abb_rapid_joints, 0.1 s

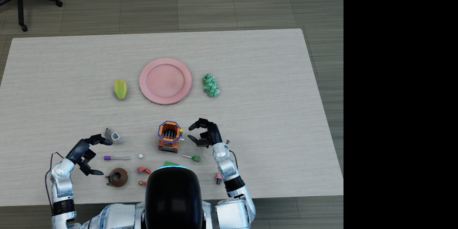R joints -21 -27 10 -15 12 32 -6, 300 -66 149, 18 98 5, 98 -18 1, 19, tips -51 70 118, -48 94 126, -62 41 42. L joints 6 52 31 -9 -21 6 -45, 203 229 210, -20 -86 -48, 98 -21 -1, 89, tips 13 32 133, 15 136 130, 45 43 58. Camera -10 0 1082, 38 0 -92, -4 -100 -1
T_ROB_R: MoveAbsJ [-21.0,-27.2,10.3,-15.5,11.6,32.2,-6.3], vmax, fine, tool0;
T_ROB_R: g_MoveTo 18.6;
T_ROB_R: Set_thumb [-51.2,69.7,118.3];
T_ROB_R: Set_index [-48.4,94.0,125.5];
T_ROB_R: Set_middle [-62.2,40.8,41.8];
T_ROB_L: MoveAbsJ [6.2,52.1,30.6,-9.5,-21.1,6.3,-45.1], vmax, fine, tool0;
T_ROB_L: g_MoveTo 88.9;
T_ROB_L: Set_thumb [12.9,32.3,132.7];
T_ROB_L: Set_index [15.3,135.6,130.3];
T_ROB_L: Set_middle [45.4,42.9,58.2];

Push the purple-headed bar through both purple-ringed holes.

T_ROB_R: MoveAbsJ [-18.1,-29.2,7.1,-15.4,13.0,29.5,-3.7], vmax, fine, tool0;
T_ROB_R: g_MoveTo 25.6;
T_ROB_R: Set_thumb [-51.2,69.9,118.3];
T_ROB_R: Set_index [-48.2,93.2,125.3];
T_ROB_L: MoveAbsJ [5.0,53.9,30.5,-5.5,-18.2,3.5,-45.0], vmax, fine, tool0;
T_ROB_L: g_MoveTo 50.1;
T_ROB_L: Set_thumb [12.1,36.7,133.4];
T_ROB_L: Set_index [14.6,132.4,130.8];
